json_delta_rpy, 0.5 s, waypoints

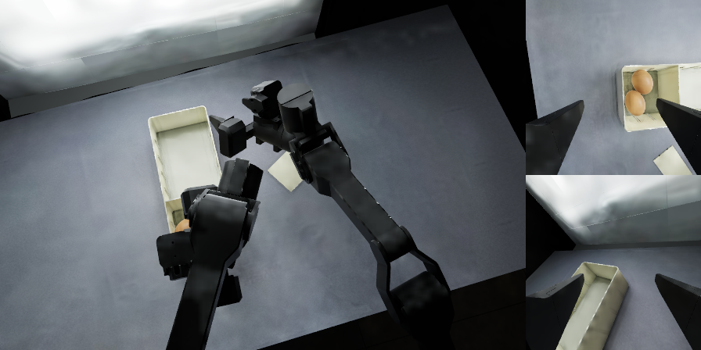R 659 -26 113, 71 59 -39, 43 -79 -43, 85. L 407 84 130, 12 27 -95, 99 -5 11, 86. Camera 225 29 974, 32 -9 -94, -26 -97 0

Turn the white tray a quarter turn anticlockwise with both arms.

{"done": true}
